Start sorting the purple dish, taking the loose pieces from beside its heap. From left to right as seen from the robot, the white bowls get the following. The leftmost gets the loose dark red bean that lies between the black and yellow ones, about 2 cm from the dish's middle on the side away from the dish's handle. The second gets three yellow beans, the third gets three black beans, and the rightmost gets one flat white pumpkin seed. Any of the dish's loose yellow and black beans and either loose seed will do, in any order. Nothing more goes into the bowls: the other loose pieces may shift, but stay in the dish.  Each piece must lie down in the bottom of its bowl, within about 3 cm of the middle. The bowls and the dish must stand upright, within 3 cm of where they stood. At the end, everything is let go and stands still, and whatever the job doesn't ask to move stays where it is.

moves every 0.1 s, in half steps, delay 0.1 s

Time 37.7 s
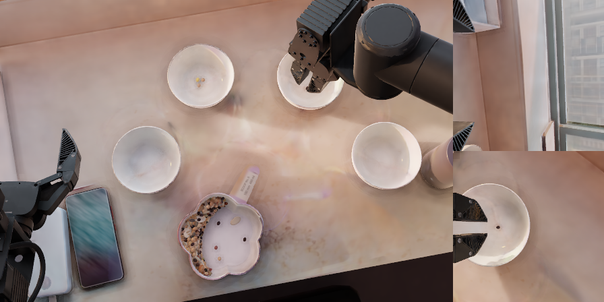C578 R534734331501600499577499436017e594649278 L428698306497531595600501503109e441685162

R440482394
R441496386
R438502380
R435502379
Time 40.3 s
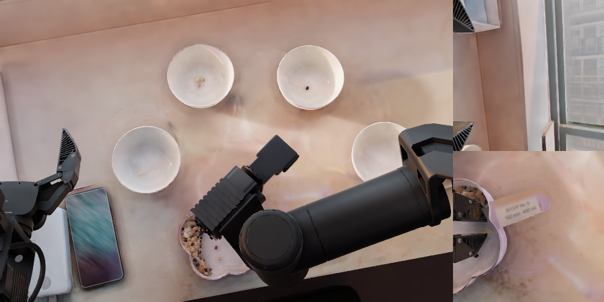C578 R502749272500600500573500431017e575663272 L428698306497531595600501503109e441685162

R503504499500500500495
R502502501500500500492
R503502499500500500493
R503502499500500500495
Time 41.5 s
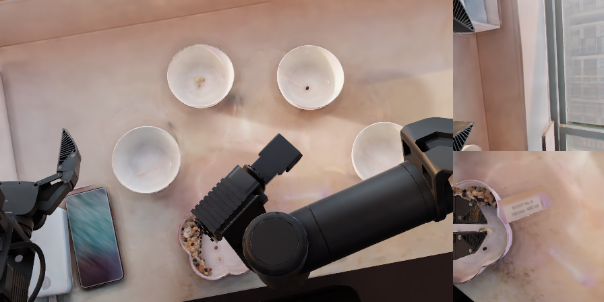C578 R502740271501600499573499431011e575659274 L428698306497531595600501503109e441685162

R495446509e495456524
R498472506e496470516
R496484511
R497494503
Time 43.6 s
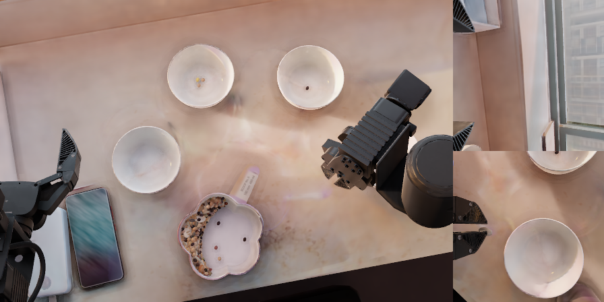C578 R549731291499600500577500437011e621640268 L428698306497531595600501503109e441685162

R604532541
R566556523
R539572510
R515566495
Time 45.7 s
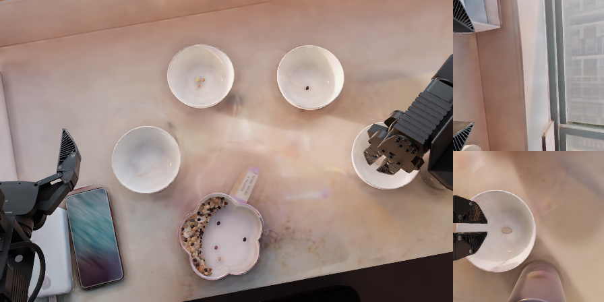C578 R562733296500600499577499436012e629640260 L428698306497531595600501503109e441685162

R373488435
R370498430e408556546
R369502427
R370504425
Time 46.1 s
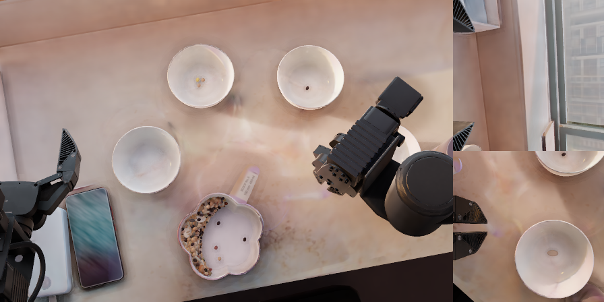C578 R539730285500600500576500435012e614648269 L428698306497531595600501503109e441685162

R371502428
R371502428
R378504433e356510525
R383506437e360500513
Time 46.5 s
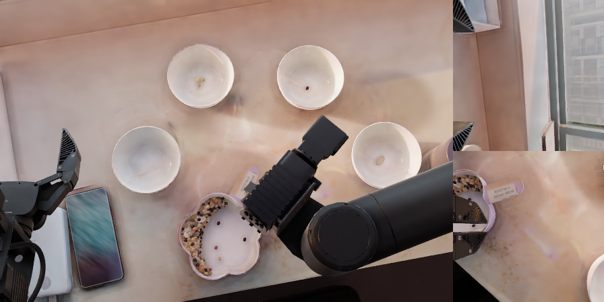C578 R514731271500600499576500435012e590656275 L428698306497531595600501503109e441685162

R405514458
R422526462
R458536476
R480536484e471504493
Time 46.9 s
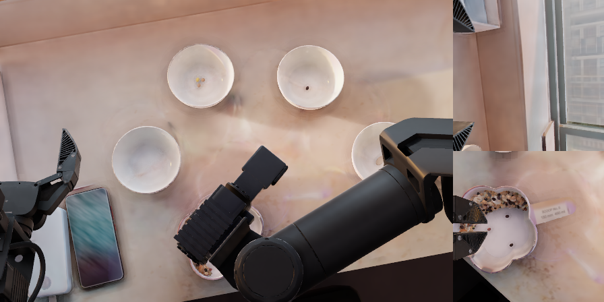C578 R496734263499600500577500436012e569658275 L428698306497531595600501503109e441685162

R496524494e487494501
R499504502
R499498504
hold
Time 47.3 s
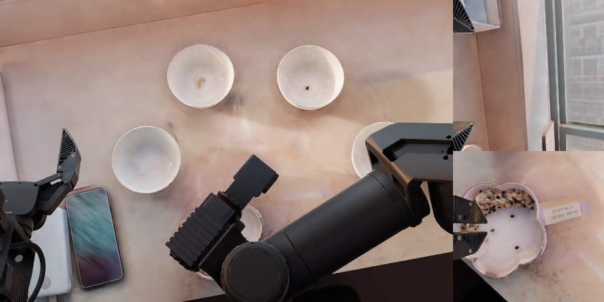C578 R494738261499600499577500436012e566659274 L428698306497531595600501503109e441685162

hold
R502516505
R505532508
R509544505
R509546504
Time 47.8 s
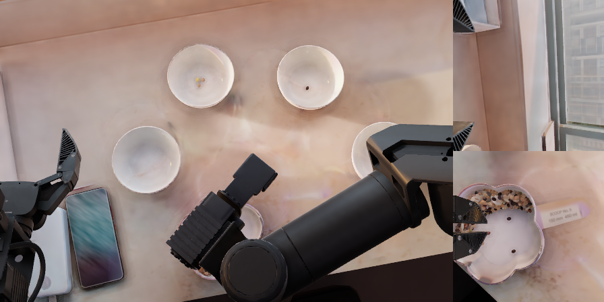C578 R494741263499600500577501437012e567660273 L428698306497531595600501503109e441685162

R506536500
R505526498
R503518497
R503514497
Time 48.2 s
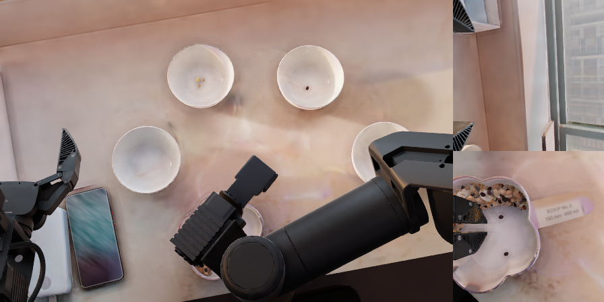C578 R495747263499600500577500436012e567663271 L428698306497531595600501503109e441685162

R503508499500498500495
R503504499500498500495
R503502499500500500495
R501500498500500500495
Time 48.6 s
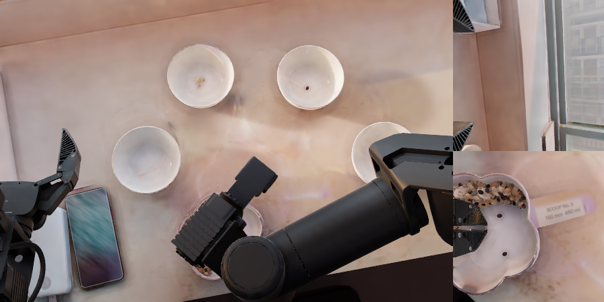C578 R495749263499600500578500437005e568663271 L428698306497531595600501503109e441685162

R501500498500500500495
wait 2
R500500500500500500508
R500480500
R500458500
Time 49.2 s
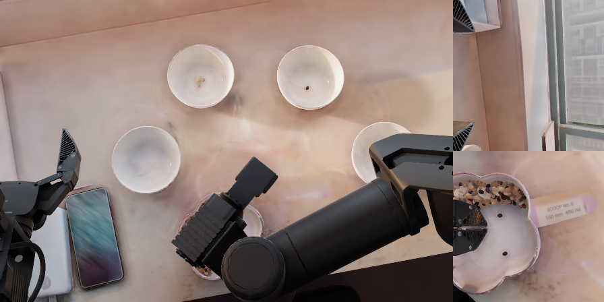C578 R495748262500600499578500437004e568663271 L428698306497531595600501503109e441685162

R498432506
R497418507
R495432509
R495450507
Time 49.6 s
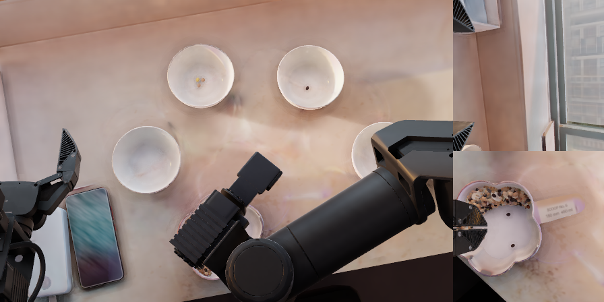C578 R496736262500600499578500437004e567657275 L428698306497531595600501503109e441685162

R499474504e491474512
R497488503e493482508
R498494506
R497498501
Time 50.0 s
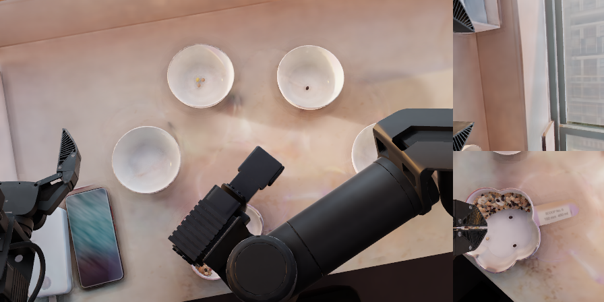C578 R496732263499600499577500437004e567653277 L428698306497531595600501503109e441685162

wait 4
R486498514502496501500
R474498529503490503500
R453494557507476509500
R439492577510462514500
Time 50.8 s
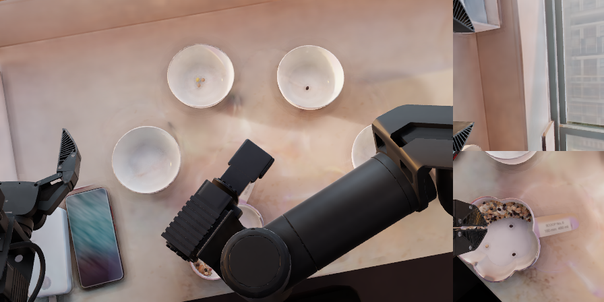C578 R491732266497600501582503443004e566652278 L428698306497531595600501503109e441685162

R432492594511454517500
R434492597513450518500
R430492600514448518500e502490505
R430492602514450518500e489494500
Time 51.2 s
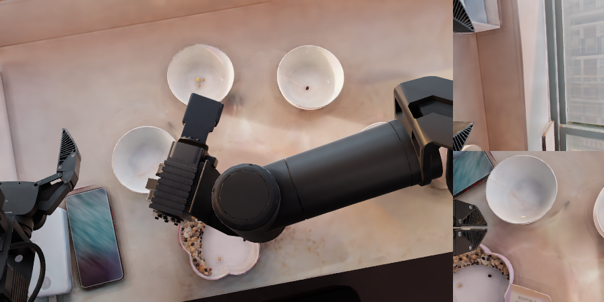C578 R477730282483598505596517477004e567647280 L428698306497531595600501503109e441685162

R440516584508466514500
R450534571505476508500
R470552546505488504500
R491564524
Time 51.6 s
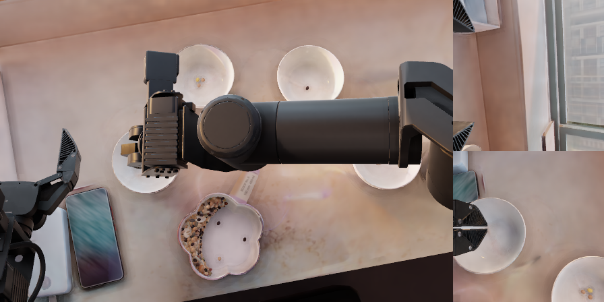C578 R464734298472596506596528502004e561647279 L428698306497531595600501503109e441685162

R499560502e481538478
R503548497e488536481
R500526494496502499514
R500510496498502499512
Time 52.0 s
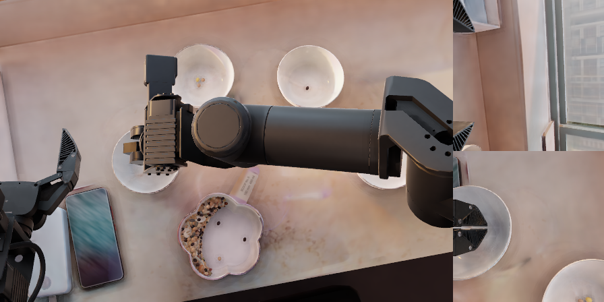C578 R464744300473596506596527503005e557652276 L428698306497531595600501503109e441685162

R499500497500500500509
hold
hold
hold
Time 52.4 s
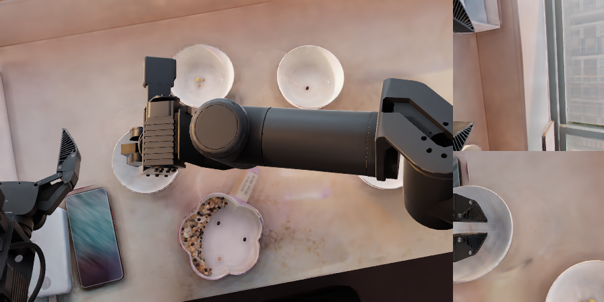C578 R464744300473596506596527502015e557652276 L428698306497531595600501503109e441685162

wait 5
R500482500500500500495
R500464500500500500495
R508436497500496500500
R516420491501490498500
R542438469504472491500
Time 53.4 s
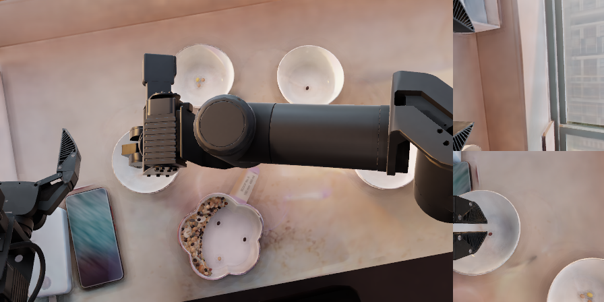C578 R466736298475597505597525505011e561650277 L428698306497531595600501503109e441685162

R564460445504458484500e544484514
R580486434504448478500e537490510
R577498431501444479500
R579506433504446478500
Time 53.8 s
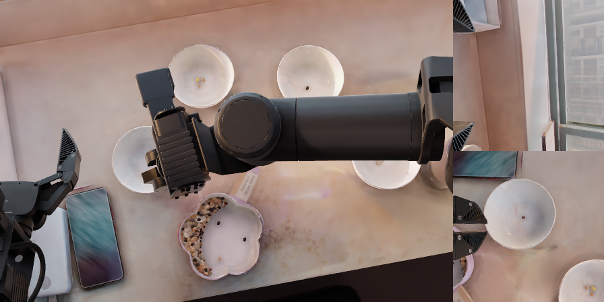C578 R479730286486599500593513535011e568646281 L428698306497531595600501503109e441685162

R581510439504450478500
R567522446502462484500
R553530460502474490500
R533534476502488494500
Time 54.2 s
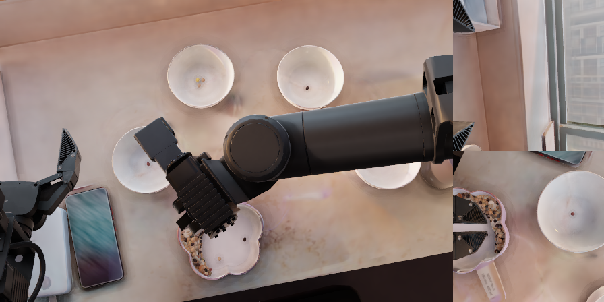C578 R493733274499600500578501562011e571644282 L428698306497531595600501503109e441685162

R515534484
R505520493
R501508496
hold
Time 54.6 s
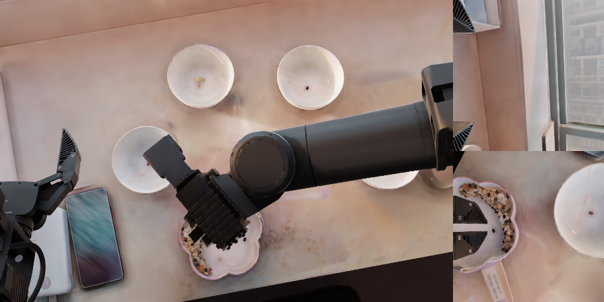C578 R496738272500600500576500565011e572646281 L428698306497531595600501503109e441685162

hold
R500518500500494500500
R500534500500490500500
R503542499498490499500
R501544496498492499500
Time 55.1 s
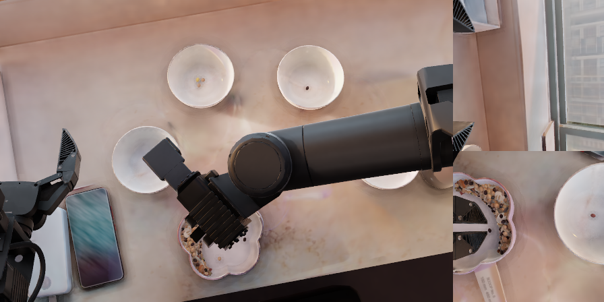C578 R496742272500600500573500568011e571647281 L428698306497531595600501503109e441685162

R501534498
R501524496e498526489
R501516498e502524490
R498512495
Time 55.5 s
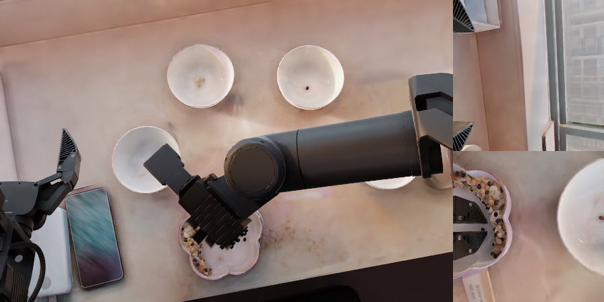C578 R496748272500600500571500571011e569650279 L428698306497531595600501503109e441685162

R500504500500500500495
R498500499500500500495
R498500499500500500495
R498500499500500500495
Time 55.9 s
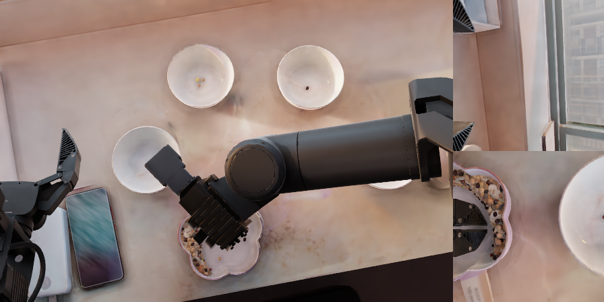C578 R496749272500600500571500570006e569651278 L428698306497531595600501503109e441685162

R498500499500500500495
R498500499500500500495
R500478500500500500508
R500458500
R499432504
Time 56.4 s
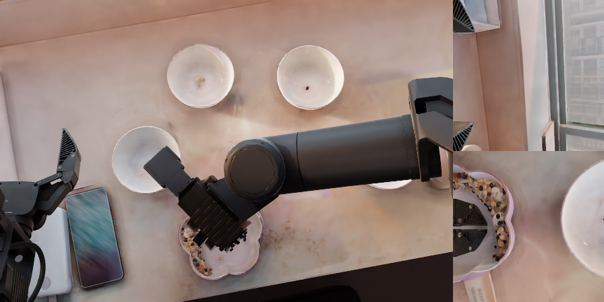C578 R496747271501600499571500571006e569650279 L428698306497531595600501503109e441685162

R497420507
R497432507
R497450507
R500474504
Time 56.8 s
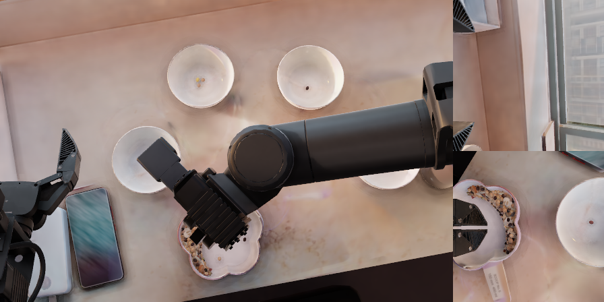C578 R496734271501600499571500571006e572645281 L428698306497531595600501503109e441685162

R500490506
R502498505
R500498504
R501498503
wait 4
R509500516
